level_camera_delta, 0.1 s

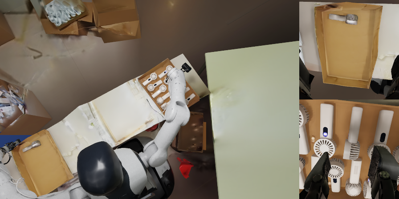R 223 1321 439, 24 94 23, 68 1 -73, 59. L -881 1117 -63, -32 92 23, 81 15 57, 120. Camera 1490, -1 98 21, 100 1 0

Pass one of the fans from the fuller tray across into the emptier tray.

R514523501498514502494 L500500500
